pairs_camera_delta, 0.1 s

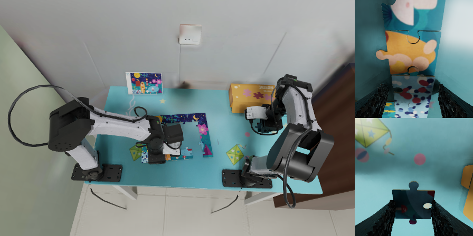R 358 36 811, -1 51 86, 13 -85 51, 44. L -87 164 843, -4 51 86, 9 86 -51, 62. Camera 826, 1 -50 -87

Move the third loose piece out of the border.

R: position x=+0 y=+0 z=+0 grip=-13 | L: position x=+13 y=-17 z=-21 rotation rx=+1.6 ry=+4.9 rz=-2.8 grip=+1
